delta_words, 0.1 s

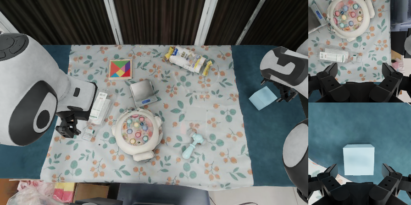R 485 752 381, 1 100 0, 49 -1 -87, 85. L -236 556 199, -1 100 0, -13 0 -99, 85. Camera 857, -2 91 41, 100 2 0

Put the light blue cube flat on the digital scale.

R right 1 down 7 away 5 ccw 1
